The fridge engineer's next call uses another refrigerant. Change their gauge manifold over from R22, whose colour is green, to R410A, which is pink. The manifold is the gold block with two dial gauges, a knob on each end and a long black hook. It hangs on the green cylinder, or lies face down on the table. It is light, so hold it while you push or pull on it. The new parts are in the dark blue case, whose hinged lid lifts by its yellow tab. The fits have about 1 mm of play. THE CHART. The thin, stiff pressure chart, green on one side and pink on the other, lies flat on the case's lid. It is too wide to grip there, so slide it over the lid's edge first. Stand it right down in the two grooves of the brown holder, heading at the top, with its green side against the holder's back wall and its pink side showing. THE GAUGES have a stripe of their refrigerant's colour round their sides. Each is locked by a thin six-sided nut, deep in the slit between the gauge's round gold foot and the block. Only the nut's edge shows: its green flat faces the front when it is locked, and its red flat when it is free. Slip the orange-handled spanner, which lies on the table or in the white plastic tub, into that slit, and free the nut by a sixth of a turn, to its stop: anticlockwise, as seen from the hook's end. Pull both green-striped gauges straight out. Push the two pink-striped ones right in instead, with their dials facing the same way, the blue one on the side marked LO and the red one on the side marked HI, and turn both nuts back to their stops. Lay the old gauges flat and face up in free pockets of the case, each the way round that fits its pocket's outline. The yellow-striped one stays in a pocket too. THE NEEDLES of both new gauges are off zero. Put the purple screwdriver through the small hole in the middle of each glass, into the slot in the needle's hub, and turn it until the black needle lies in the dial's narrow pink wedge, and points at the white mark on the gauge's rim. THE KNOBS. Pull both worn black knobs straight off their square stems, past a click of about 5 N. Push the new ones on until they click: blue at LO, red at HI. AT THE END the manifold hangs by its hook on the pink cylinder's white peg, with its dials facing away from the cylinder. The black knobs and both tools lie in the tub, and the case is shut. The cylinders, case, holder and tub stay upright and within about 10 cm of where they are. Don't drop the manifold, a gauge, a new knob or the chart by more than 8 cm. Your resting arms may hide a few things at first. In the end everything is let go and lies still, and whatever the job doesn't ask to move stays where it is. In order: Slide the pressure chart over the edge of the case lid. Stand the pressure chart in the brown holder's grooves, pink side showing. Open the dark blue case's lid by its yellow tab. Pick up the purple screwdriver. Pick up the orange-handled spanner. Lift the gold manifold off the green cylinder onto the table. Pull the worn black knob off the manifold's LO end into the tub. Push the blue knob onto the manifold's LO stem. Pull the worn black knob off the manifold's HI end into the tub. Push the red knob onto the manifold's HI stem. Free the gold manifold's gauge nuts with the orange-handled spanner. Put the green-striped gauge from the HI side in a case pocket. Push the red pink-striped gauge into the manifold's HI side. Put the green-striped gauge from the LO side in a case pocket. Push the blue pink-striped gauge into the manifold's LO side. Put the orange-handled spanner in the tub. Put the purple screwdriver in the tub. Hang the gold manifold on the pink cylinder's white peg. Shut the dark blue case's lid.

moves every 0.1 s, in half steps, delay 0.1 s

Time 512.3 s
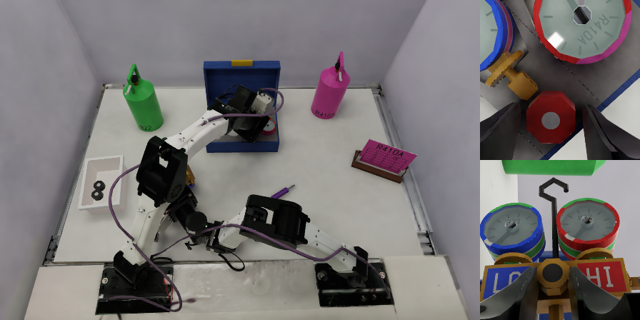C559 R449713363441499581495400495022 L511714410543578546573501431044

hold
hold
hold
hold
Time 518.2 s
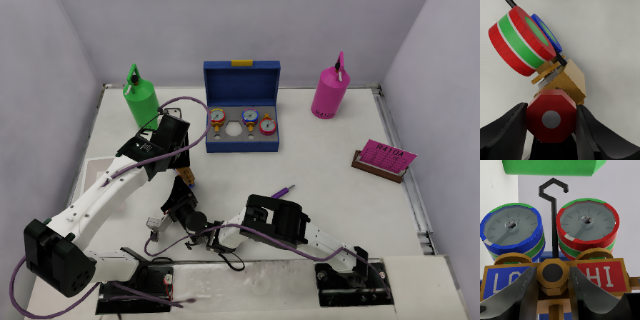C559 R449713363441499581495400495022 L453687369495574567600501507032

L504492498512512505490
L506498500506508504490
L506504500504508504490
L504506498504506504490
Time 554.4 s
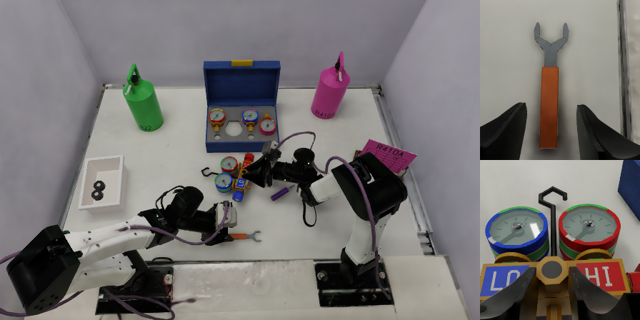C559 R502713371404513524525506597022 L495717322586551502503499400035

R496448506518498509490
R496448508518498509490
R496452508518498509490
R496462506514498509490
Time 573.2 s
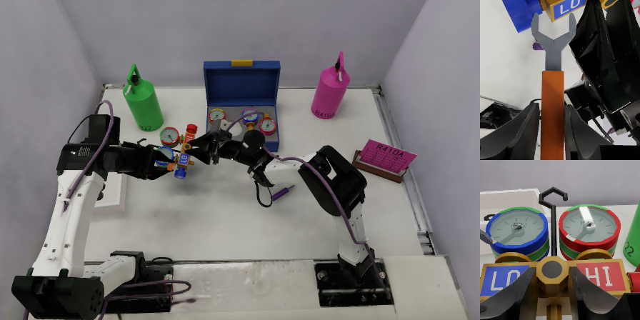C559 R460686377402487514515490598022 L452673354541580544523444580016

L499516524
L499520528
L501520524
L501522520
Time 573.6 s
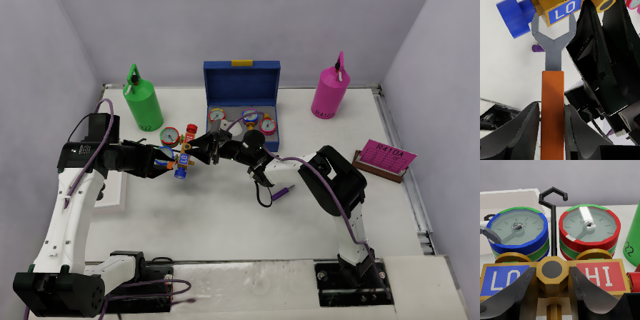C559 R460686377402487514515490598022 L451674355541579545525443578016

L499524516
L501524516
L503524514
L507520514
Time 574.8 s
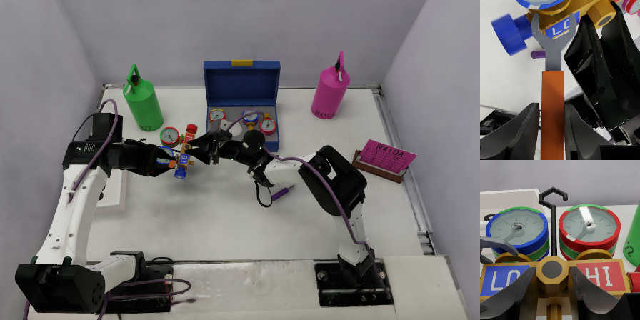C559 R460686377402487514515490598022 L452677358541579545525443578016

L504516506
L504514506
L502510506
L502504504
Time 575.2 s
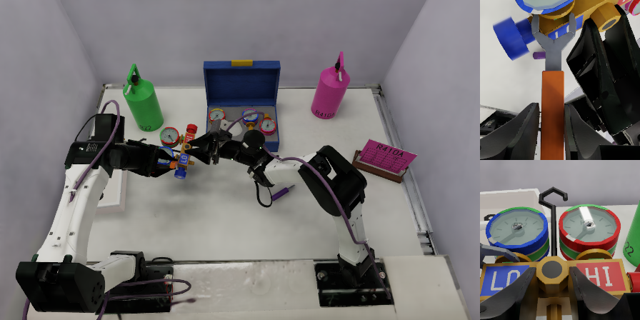C559 R460686377402487514515490598022 L452678358542580544526443578016

hold
hold
hold
hold
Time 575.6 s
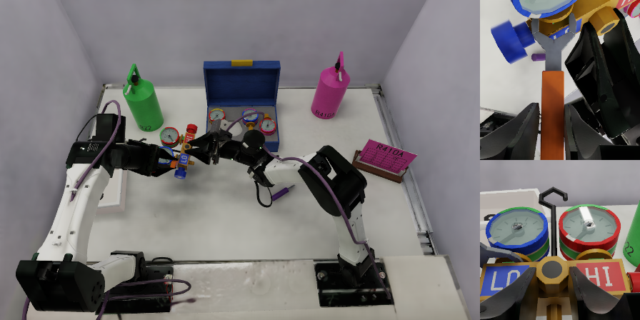C559 R460686377402487514515490598022 L452679359541580544525443578016

L501492490496498502490
L501484482494498502490
L503474478
L503464474
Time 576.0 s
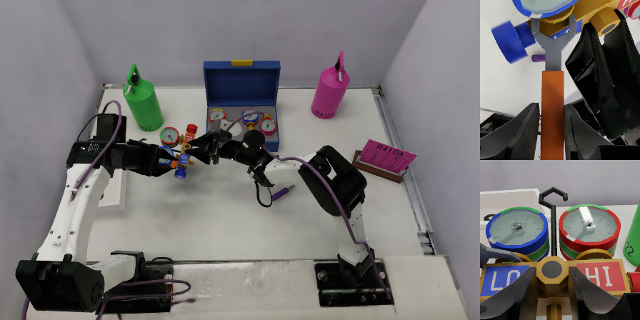C559 R460686377402487514515490598022 L452678359540580544525444579016

L499468472
L494474472500498500490
L488480471
L487480475
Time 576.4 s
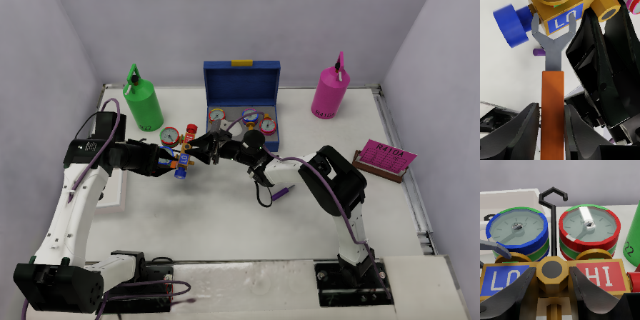C559 R460686377402487514515490598022 L453676356540581543525445580016

L489486481502498498490
L491490487
L493490490
L497492490
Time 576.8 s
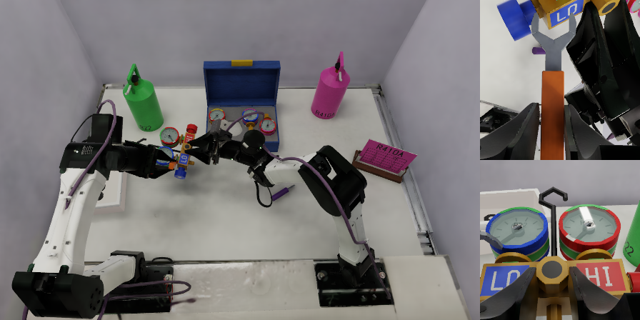C559 R460686377402487514515490598022 L452674355540580545524444579016

L497492490
L497492490
L498494492
L500496496
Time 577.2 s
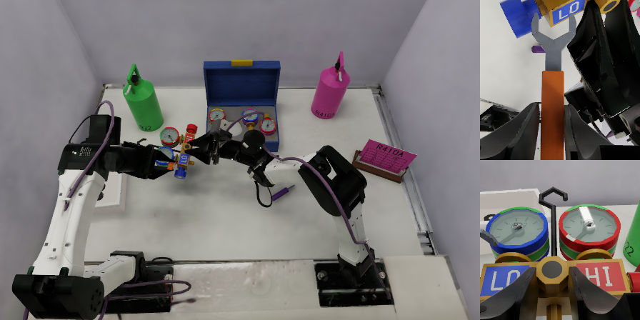C559 R460686377402487514515490598022 L452674354540580545523444580016

hold
hold
hold
L500496502
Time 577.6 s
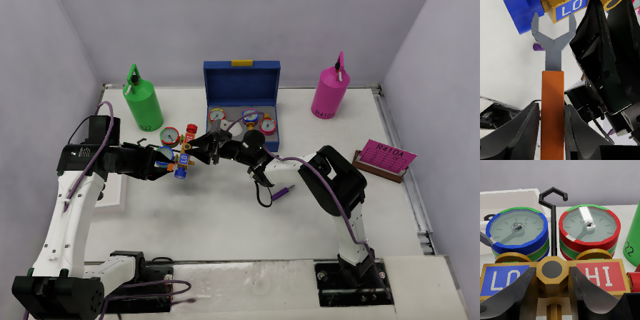C559 R460686377402487514515490598022 L452674353541580544523444580016

L500496502
hold
hold
hold
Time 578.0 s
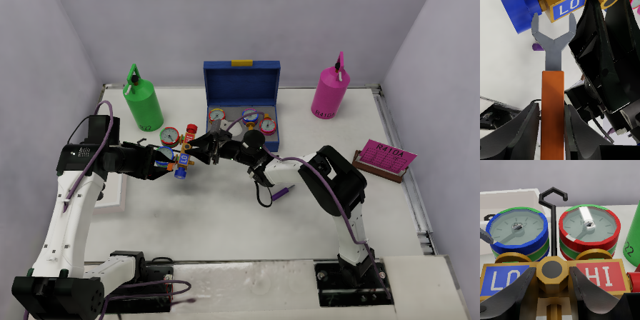C559 R460686377402487514515490598022 L452673354541580545524444579016

hold
L499506510502502500490
L499510518
L499514524502504500490
L499520528
L501516524
L501514520
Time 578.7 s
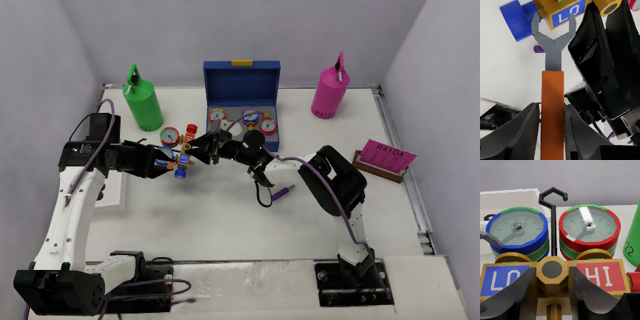C559 R460686377402487514515490598022 L451675356541580544525444579016

L499516516
L501518512
L503522512
L507520510
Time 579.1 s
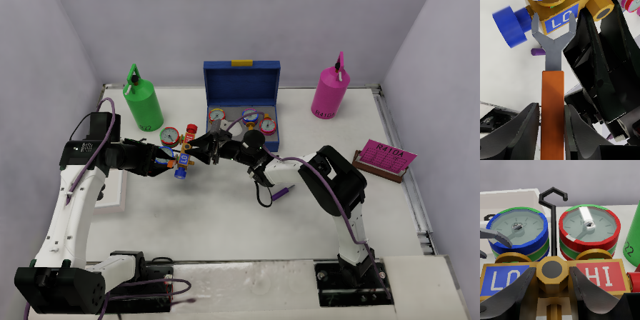C559 R460686377402487514515490598022 L451675357541579545525443578016

L509520511
L509522511
L507526512
L505524510
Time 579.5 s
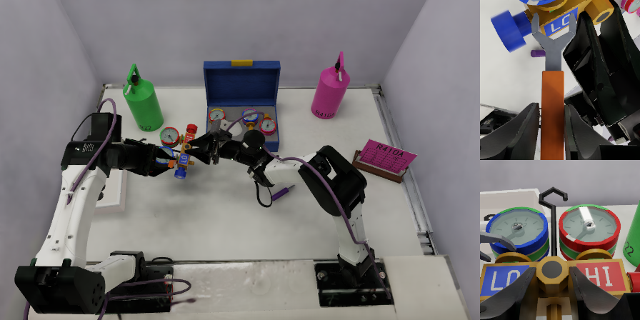C559 R460686377402487514515490598022 L452676357541579545525442578016

L503520510
L504516508
L504516508
L504516506
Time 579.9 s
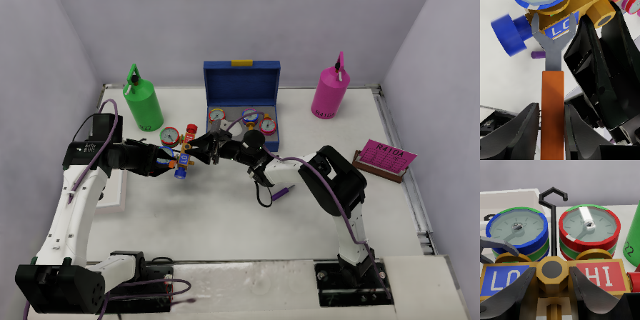C559 R460686377402487514515490598022 L452677358541579545525442578016

L504514506
L502508504
L500502504
hold
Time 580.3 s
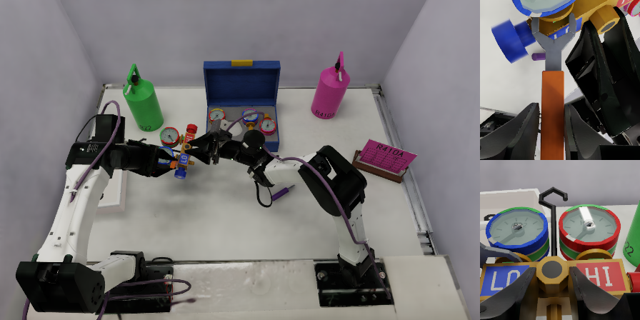C559 R460686377402487514515490598022 L452679359542579545525443578016

hold
hold
L500494492496500502490
L501486482492498502490
L503474478494498502490
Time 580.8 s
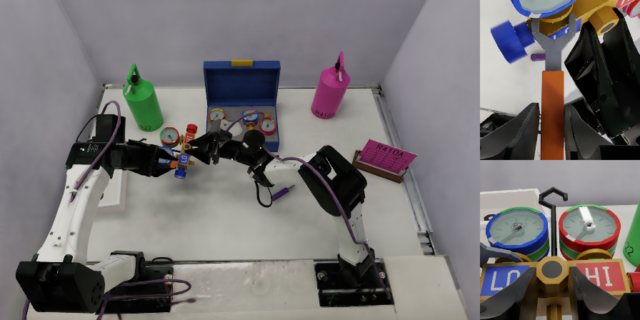C559 R460686377402487514515490598022 L452679359541579545525443578016

L503464474494498502490
L499468472
L492474472498498500490
L488482471
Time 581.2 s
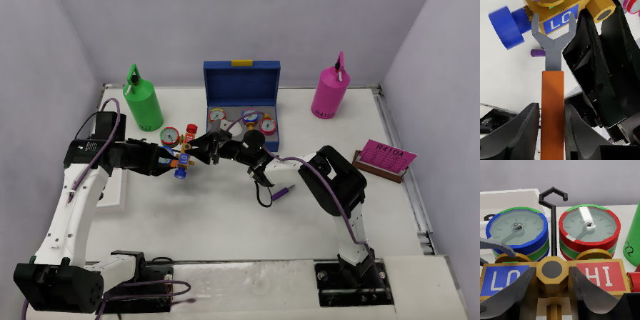C559 R460686377402487514515490598022 L453676357540580544525444579016

L485482473500496500490
L489484479
L491486485
L493490488
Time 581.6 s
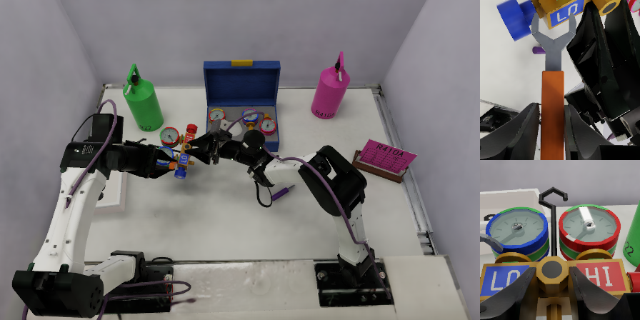C559 R460686377402487514515490598022 L452675355540580544524444579016

L493490490
L493490490
L493490490
L494490492
L498488494
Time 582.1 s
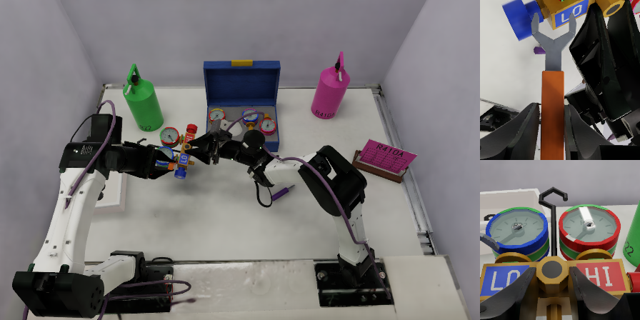C559 R460686377402487514515490598022 L452675355539581544523445580016

L500492496
L500496498
hold
hold
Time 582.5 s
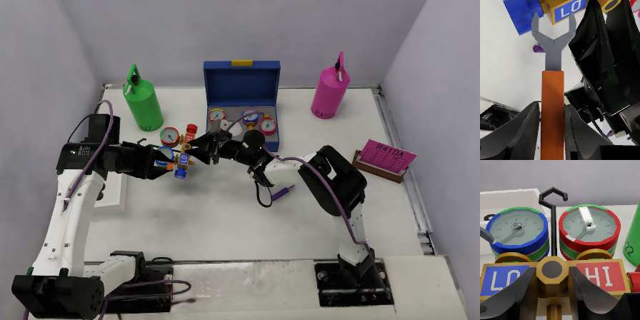C559 R460686377402487514515490598022 L451673354539581544523445580016

hold
hold
L503504510504504498490
L503508518506506498490
L503514524506506498490
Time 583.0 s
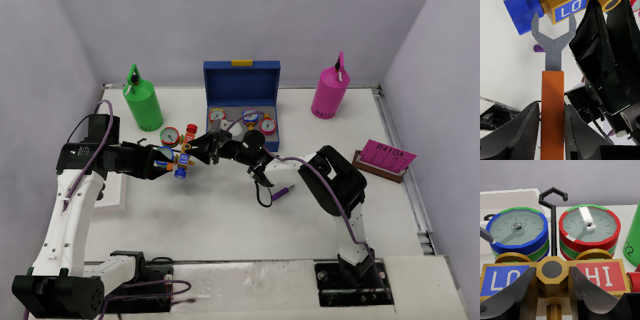C559 R460686377402487514515490598022 L451673354540580544524444580016

L503522528504504498490
L503524522
L501524518
L501520516
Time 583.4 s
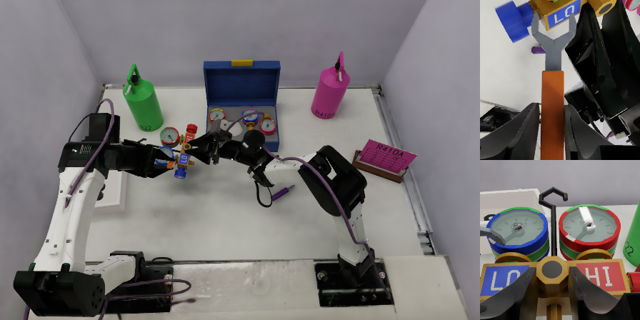C559 R460686377402487514515490598022 L451674356541579545525443578016

L503520516
L505522514
L507520514
L509520513
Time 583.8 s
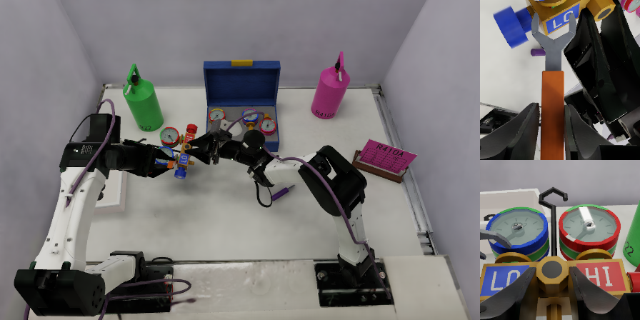C559 R460686377402487514515490598022 L451675357541579546525442578016

L509522515
L507526514496500500490
L507524512
L505522510
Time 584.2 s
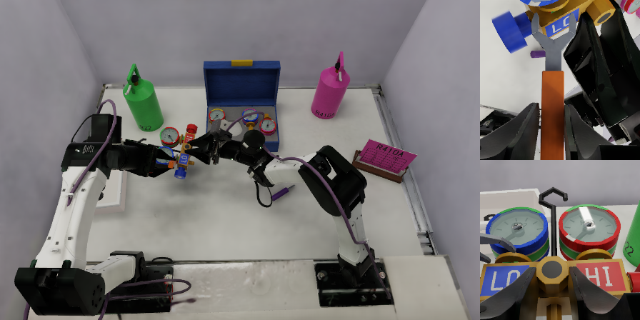C559 R460686377402487514515490598022 L451676357541579546525442578016

L506518508
L506516508
L506516508
L506516508
